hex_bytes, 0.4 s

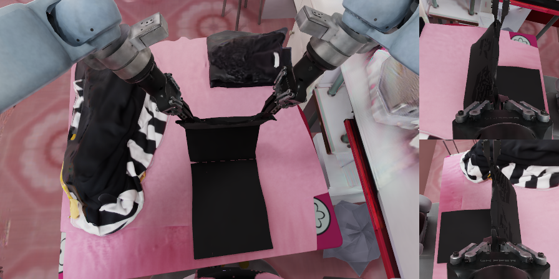R 124 565 322, -46 87 -19, -5 19 98, 9. L -41 564 310, 48 87 -11, 13 -20 -97, 9. Camera 851, 0 91 42, 100 0 0

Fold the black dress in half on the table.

78F5C28A38667F7810FFF792A418A37A08047EDFFF
